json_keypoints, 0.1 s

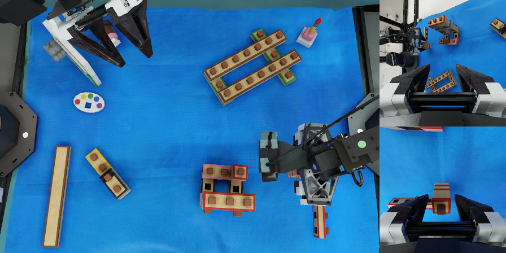R -89 -226 78, 0 1 -100, 100 -5 -1, 52. L 53 99 324, -60 -46 -65, -1 82 -57, 51. Camera -163 15 770, 23 -1 -97, 0 -100 1
{"right": {"points": [-88.3, -228.1, 198.0, -124.7, -224.5, 78.3, -53.1, -228.3, 77.9]}, "left": {"points": [125.0, 154.6, 402.4, 52.3, 128.2, 303.9, 53.1, 69.8, 344.8]}}

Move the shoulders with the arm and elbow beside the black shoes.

{"right": {"points": [-89.7, -227.6, 185.2, -125.0, -225.8, 65.0, -53.1, -229.1, 65.4]}, "left": {"points": [125.0, 154.6, 402.4, 52.4, 128.4, 303.8, 53.2, 69.7, 344.8]}}
